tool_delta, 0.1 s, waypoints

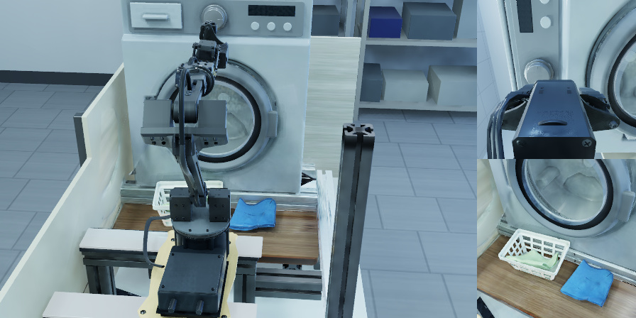R -51 341 1083, 6 0 100, -1 100 0, 51. Camera 741, 0 48 88, 100 0 0

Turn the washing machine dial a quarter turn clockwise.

done
